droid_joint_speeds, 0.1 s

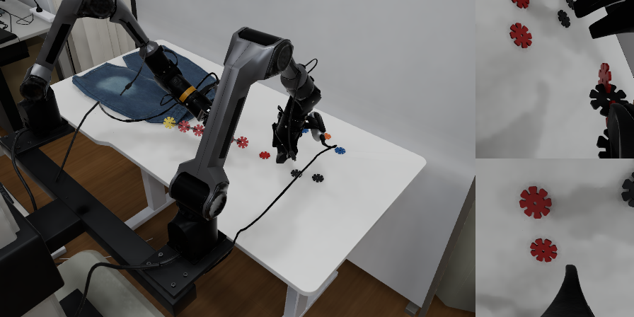R joints 3 122 -71 24 42 26, 373 -218 68, 0 26 -97, -64 -74 -20, 49. L joints -36 127 -60 63 -42 -83, 301 -85 107, 12 -85 -51, -47 -50 73, 1. Camera -344 -717 794, 56 51 -66, 67 -74 0

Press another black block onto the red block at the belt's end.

[0.02, 0.28, -0.16, -0.56, -0.13, 0.28, 0.50, -0.05, -0.08, -0.02, 0.31, 0.11, 0.32, 1.00]
